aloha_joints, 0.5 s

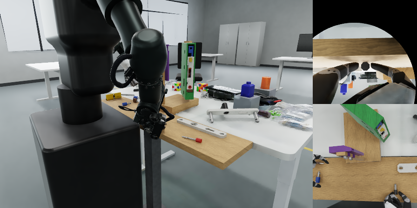R joints 0 -29 21 77 129 -19 -36, 228 -145 10, 80 11 -60, -11 99 3, 21, tips -3 115 203, -4 157 209, -13 120 143, -34 125 145, -52 130 146. L joints -55 53 2 -108 45 2 26, 284 144 122, -35 -67 -65, 90 -5 -43, 93, tips 10 78 206, 12 190 214, 20 120 144, 41 126 145, 59 131 145. Camera -231 -769 348, 55 78 -30, 81 -58 -1
[-0.961, 0.921, 0.033, -1.886, 0.792, 0.037, 0.456, 0.88, 0.010, 0.078, 0.206, 0.012, 0.190, 0.214, 0.020, 0.120, 0.144, 0.041, 0.126, 0.145, 0.059, 0.131, 0.145, -0.009, -0.514, 0.360, 1.335, 2.246, -0.336, -0.620, 0.20, -0.003, 0.115, 0.203, -0.004, 0.157, 0.209, -0.013, 0.120, 0.143, -0.034, 0.125, 0.145, -0.052, 0.130, 0.146]

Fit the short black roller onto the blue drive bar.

[-0.961, 0.921, 0.033, -1.886, 0.792, 0.037, 0.456, 0.92, 0.010, 0.078, 0.206, 0.012, 0.189, 0.214, 0.020, 0.120, 0.144, 0.041, 0.126, 0.145, 0.059, 0.131, 0.145, -0.006, -0.512, 0.362, 1.335, 2.255, -0.345, -0.618, 0.00, -0.003, 0.119, 0.202, -0.004, 0.153, 0.207, -0.013, 0.120, 0.143, -0.034, 0.125, 0.145, -0.052, 0.130, 0.146]
